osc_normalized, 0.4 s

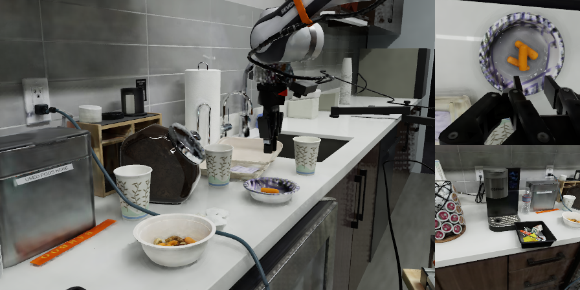R 424 -416 139, 0 0 -100, 28 96 0, 32. Camera 380 620 372, 17 -96 -21, -98 -18 0

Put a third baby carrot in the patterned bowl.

done
